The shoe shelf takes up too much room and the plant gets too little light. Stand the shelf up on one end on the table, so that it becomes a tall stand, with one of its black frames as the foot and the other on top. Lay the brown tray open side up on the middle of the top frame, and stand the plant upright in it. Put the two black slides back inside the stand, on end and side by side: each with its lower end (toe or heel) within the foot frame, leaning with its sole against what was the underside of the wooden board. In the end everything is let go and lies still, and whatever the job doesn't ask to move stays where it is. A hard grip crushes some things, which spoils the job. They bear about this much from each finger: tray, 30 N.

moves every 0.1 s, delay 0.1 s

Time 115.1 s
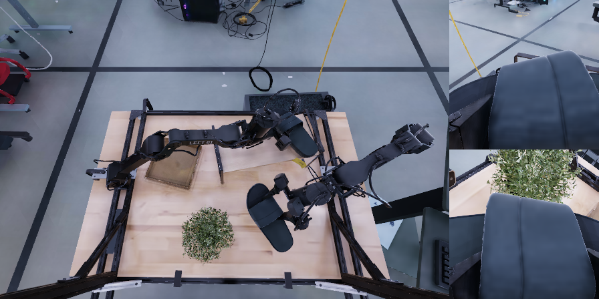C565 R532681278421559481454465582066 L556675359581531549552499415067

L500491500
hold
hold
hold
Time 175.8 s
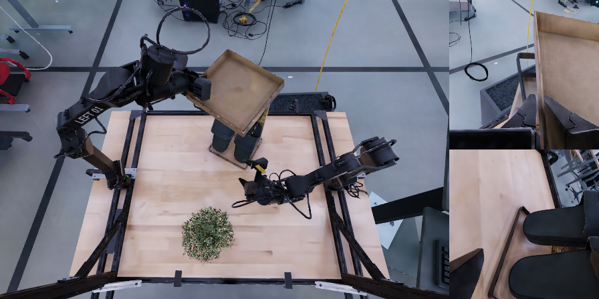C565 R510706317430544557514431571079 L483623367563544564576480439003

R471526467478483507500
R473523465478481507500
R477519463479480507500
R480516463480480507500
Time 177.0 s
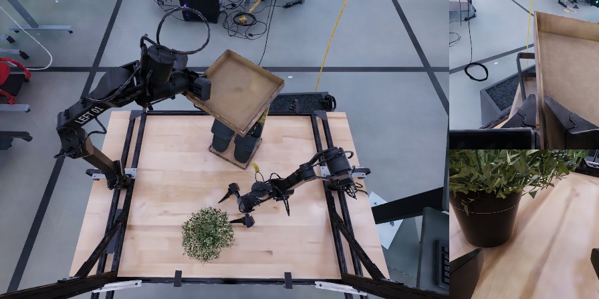C565 R495720278414531459455494589079 L483623367563544564576480439003

R509499484493487503500
R509500487494489502500
R506500492496493502500
R504500495498496501500
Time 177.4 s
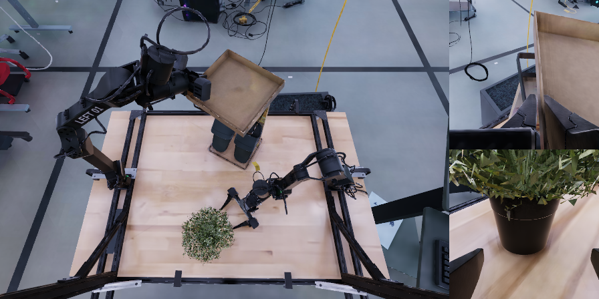C565 R498720272421524444442499582079 L483623367563544564576480439003

R502500498
hold
hold
hold
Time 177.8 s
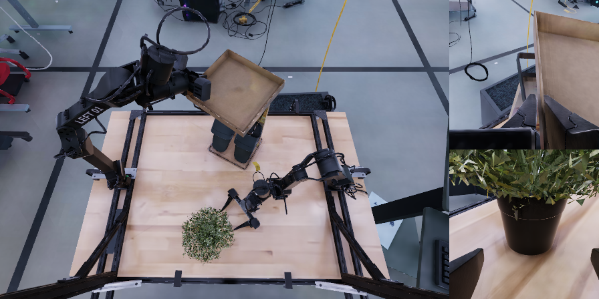C565 R499720272421523443441499581079 L483623367563544564576480439003

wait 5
L500501500
L501503501
L500504502
L500504502
L500503501
L500502501
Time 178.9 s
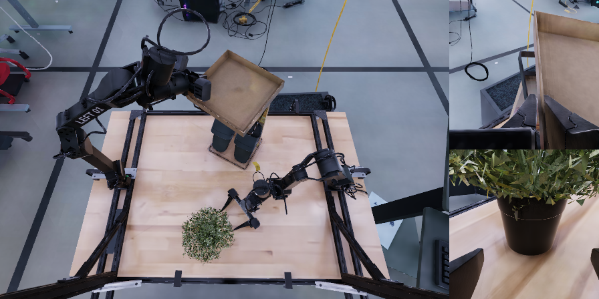C565 R499720272421523443441499581079 L483624367563544564577480439003

L501504501501500501500
L501504502
L500504502
hold
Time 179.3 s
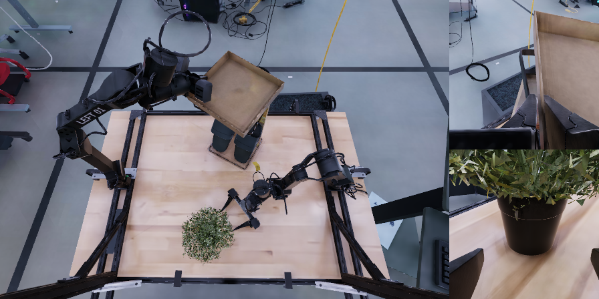C565 R499720272421523443441499581079 L483626368562544565577481439003

L500502501
L500504501
L500504501
L501503501
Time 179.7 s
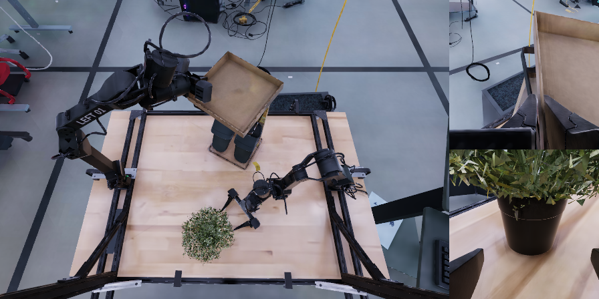C565 R499720272421523443441499581079 L483627368562544565577481439003

L500503500
L500504500
L500505500
L500505500
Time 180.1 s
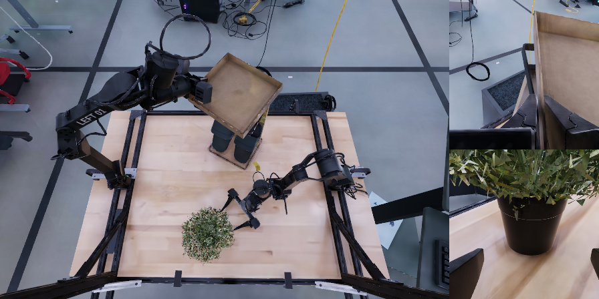C565 R499720272421523443441499581079 L483628368562544565577481439003

L500504500
L500504500
L501505500
L501505501
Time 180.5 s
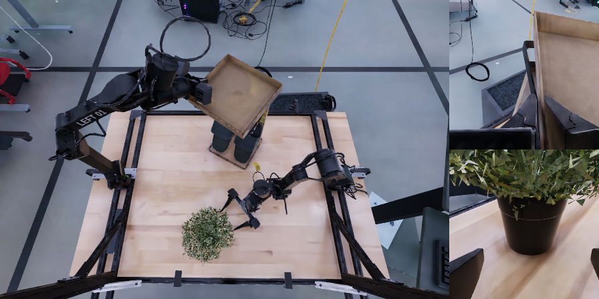C565 R499720272421523443441499581079 L483629368563543565577481439003

L500506500
L500500500
L500500500
hold
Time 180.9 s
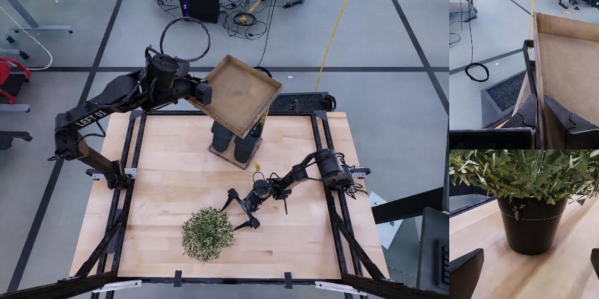C565 R499720272421523443441500581079 L483629368563543565577481439003

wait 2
L500502500
L500501500500500500520
L500501500500500500520
L500501500500500500514
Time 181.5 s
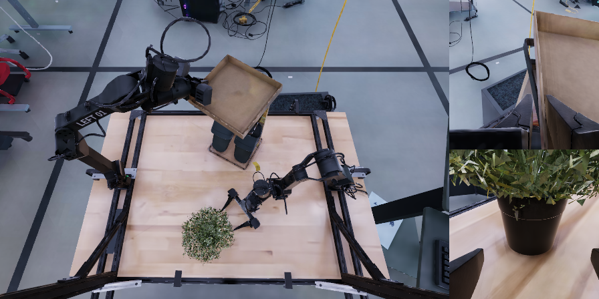C565 R499720272421523443441500581079 L483630368563544565577481439020

hold
hold
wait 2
R495501496499500502500 L499496499
R491502492498500503500 L498493498
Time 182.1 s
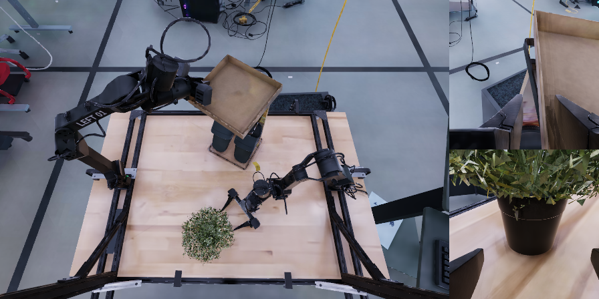C565 R498720272421523443441499581079 L483630368563543565577481439022

R488502491497500504500 L497491497
R488502491497500504500 L497492497
R489504491497500504500 L497491497
R490502491497500503500 L496489496
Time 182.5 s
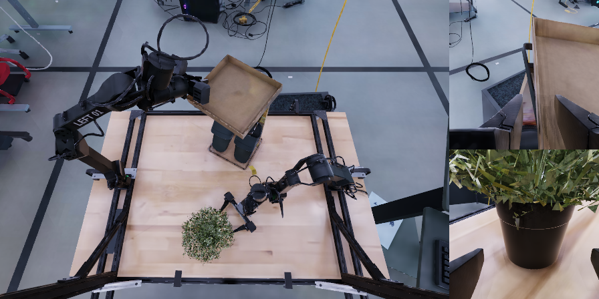C565 R494721268420516442441499581079 L482626367563543565576481438022

R490502492498500503500 L494488495
R489502493498500503500 L493488494
R490501494 L495489495
R493501495499500501500 L494491493
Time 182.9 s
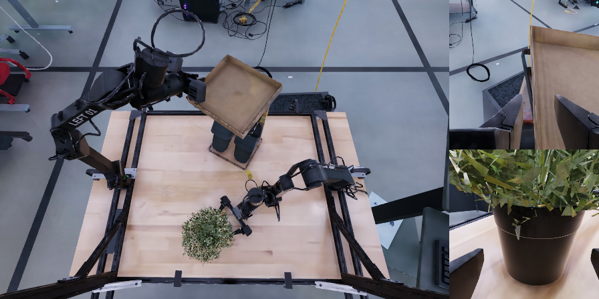C565 R490722265420511441441499581079 L480622365563543565576481438022

R495500496 L491492492
R495501497499500501500 L490493491
R496501497 L490493490
R495500497499500501500 L490492490
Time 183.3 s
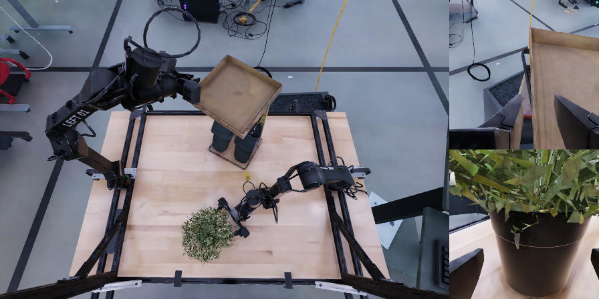C565 R488722263420510441441500581079 L476619361563543565576481438022

R495500497 L491492491
R496501497 L491493491
R496500497499500501500 L491494492
R495500497 L492494492
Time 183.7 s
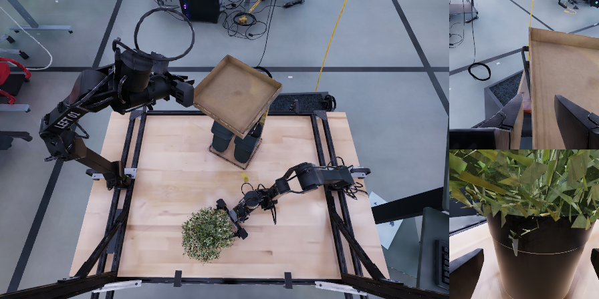C565 R486722262420508441441499580079 L473617357563543565576481438022

R496500497 L492494493
R497500498 L494495494
R498501498499500501500 L494495495
R497500499 L494495495
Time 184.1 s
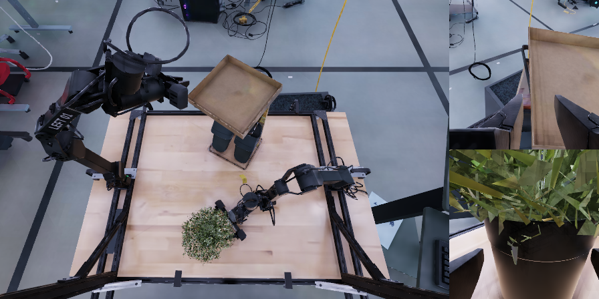C565 R485722261420507441441499580079 L470615355563543565576481438022

R497500498 L495496495
R497499498 L496496496
R498500499 L496497497
R498500499 L496496496
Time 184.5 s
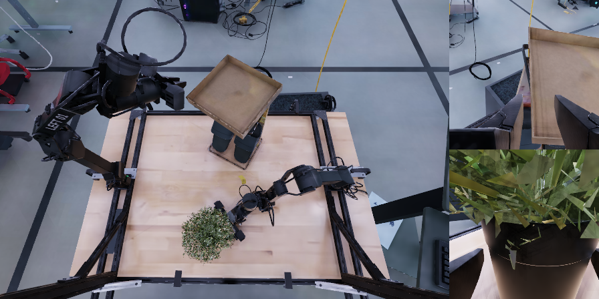C565 R484722260420506441441499581079 L469613353563543565576481438022

R498500498 L497497497
R498500498 L497497497
R498501498499500501500 L497497498
R498500499 L497496497
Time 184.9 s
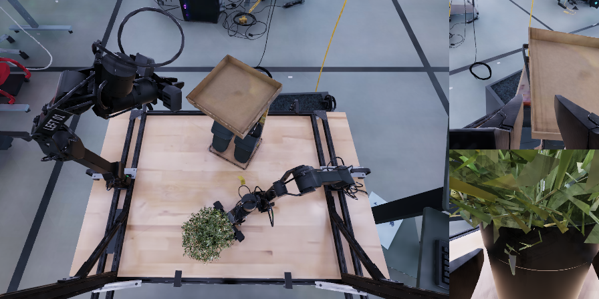C565 R483722260420506441441499581079 L467612352563543565576481438022

R498500498 L497498498
R498500499 L497497498
R498500498 L497498498
R498500499 L497497497
